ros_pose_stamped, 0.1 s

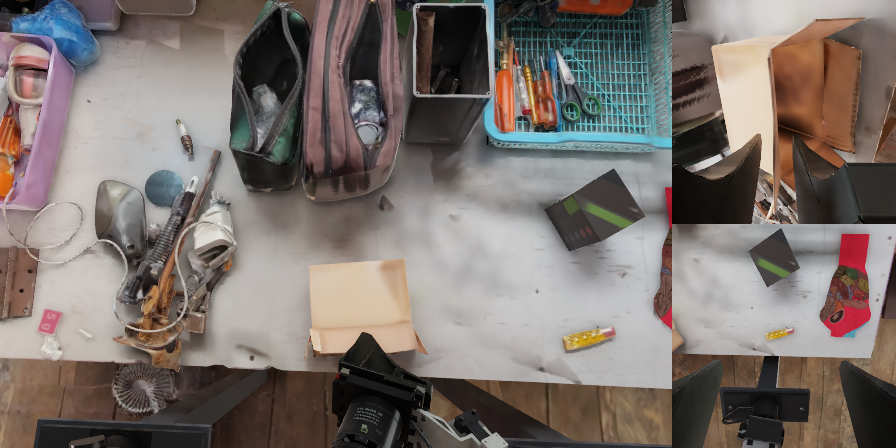R 274 -344 368, 47 1 -88, 1 -100 -1, 87. L 149 -10 117, 59 -33 -73, -78 1 -63, 23. Camera 190 20 692, 19 3 -98, 4 -100 -2
right_pose: {position: {x: 0.2743, y: -0.3441, z: 0.3677}, orientation: {x: -0.970, y: -0.001, z: -0.244, w: 0.005}}
right_gripper: {position: 0.0870}
left_pose: {position: {x: 0.1492, y: -0.0098, z: 0.1174}, orientation: {x: -0.615, y: 0.699, z: -0.343, w: 0.123}}
left_gripper: {position: 0.0231}

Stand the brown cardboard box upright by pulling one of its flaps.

left_pose: {position: {x: 0.1492, y: -0.0098, z: 0.1174}, orientation: {x: -0.615, y: 0.699, z: -0.344, w: 0.123}}
left_gripper: {position: 0.0157}
